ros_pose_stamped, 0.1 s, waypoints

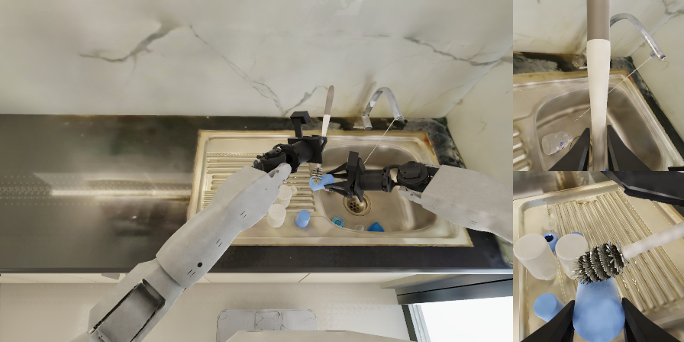R 500 -157 156, 27 80 -54, 95 -31 1, 37. L 598 -133 217, 62 -71 -34, -46 -68 57, 14. Base. Head 0 60. Camera 159 59 812, 49 0 -87, 0 -100 0
right_pose: {position: {x: 0.4999, y: -0.1568, z: 0.1564}, orientation: {x: -0.709, y: -0.515, z: -0.391, w: 0.280}}
right_gripper: {position: 0.0375}
left_pose: {position: {x: 0.5977, y: -0.1335, z: 0.2173}, orientation: {x: 0.815, y: -0.084, z: 0.420, w: 0.390}}
left_gripper: {position: 0.0140}
base: {forward: 0.0000, left: 0.0000, turn_left: 0.000}
head: {pan: 0.000, tilt: 1.055}

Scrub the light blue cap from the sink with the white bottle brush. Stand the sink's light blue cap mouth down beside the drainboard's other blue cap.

right_pose: {position: {x: 0.4998, y: -0.1564, z: 0.1570}, orientation: {x: -0.710, y: -0.512, z: -0.394, w: 0.283}}
right_gripper: {position: 0.0000}
left_pose: {position: {x: 0.6013, y: -0.1403, z: 0.2264}, orientation: {x: 0.811, y: -0.081, z: 0.428, w: 0.391}}
left_gripper: {position: 0.0000}
